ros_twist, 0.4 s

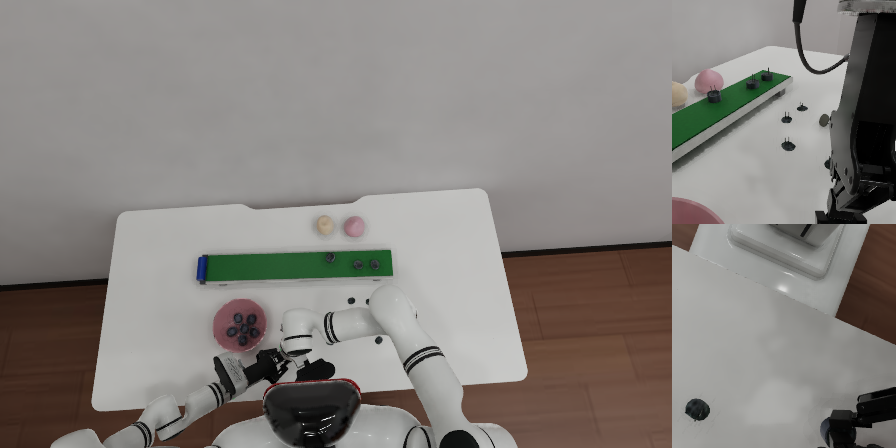R 228 87 72, 2 17 -98, -41 90 15, 1. L 222 98 59, 41 -75 -53, -88 -48 0, 23. Camera 65 -43 1296, 40 -2 -92, -8 -100 -1

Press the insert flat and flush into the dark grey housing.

right_twist: {linear: {x: -0.001, y: 0.003, z: 0.003}, angular: {x: 0.00, y: 0.00, z: -0.01}}
right_gripper: {position: 0.009}
left_twist: {linear: {x: 0.000, y: 0.000, z: 0.000}, angular: {x: 0.00, y: 0.00, z: 0.00}}
left_gripper: {position: 0.017}
